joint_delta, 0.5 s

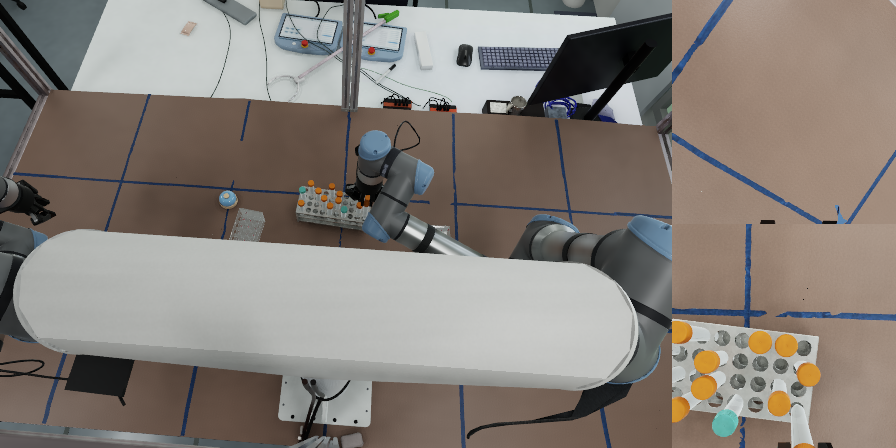R joints 38 -42 97 -108 115 59, 481 -80 187, 0 -1 -100, 2 -100 1, 21. L joints -91 -67 -103 -120 -133 -138, 374 857 224, 25 4 -97, 80 56 22, 36. Camera -151 -27 1394, 42 3 -91, 7 -100 0

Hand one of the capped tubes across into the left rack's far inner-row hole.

R518524530442514605479 L500500500500500500501
